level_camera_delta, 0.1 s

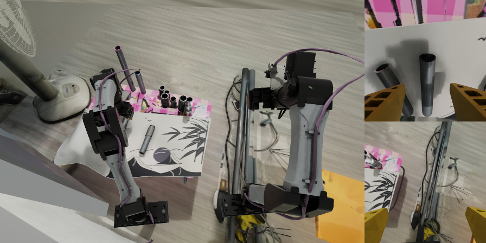R 270 584 394, -1 87 50, 100 -1 4, 94. L -295 833 483, -3 100 -4, 99 2 -16, 56. Camera 904, -2 88 48, 100 2 0

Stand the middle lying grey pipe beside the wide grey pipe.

R500500500500500500501 L497497478487502499501
